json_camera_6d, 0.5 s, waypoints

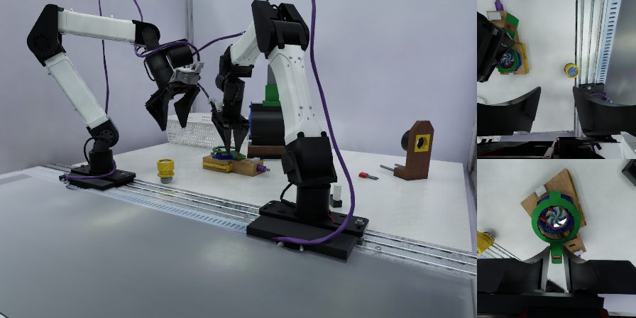R -19 -33 1023, -12 88 46, 90 -10 43, 28. L -179 -99 953, 41 91 -8, -58 19 -79, 72. Camera 284, 0 -97 -23
{"right": {"position": [-0.019, -0.033, 1.023], "rotation": [-0.423, -0.467, 0.776, 0.897, -0.099, 0.430], "gripper": 0.028}, "left": {"position": [-0.179, -0.099, 0.953], "rotation": [0.701, -0.375, -0.607, -0.582, 0.190, -0.790], "gripper": 0.072}}

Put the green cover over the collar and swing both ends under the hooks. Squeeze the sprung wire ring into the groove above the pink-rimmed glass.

{"right": {"position": [-0.022, -0.036, 1.028], "rotation": [-0.429, -0.483, 0.763, 0.894, -0.106, 0.436], "gripper": 0.000}, "left": {"position": [-0.179, -0.099, 0.953], "rotation": [0.701, -0.375, -0.607, -0.582, 0.190, -0.790], "gripper": 0.072}}
